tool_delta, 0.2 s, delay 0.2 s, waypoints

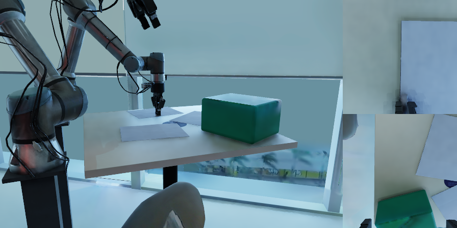R -60 -84 843, 43 87 24, -42 -5 91, 88. L -73 310 1352, 0 100 0, -48 0 88, 9. Camera 331, 0 23 97, 100 0 0

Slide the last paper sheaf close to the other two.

L500499502500499500491
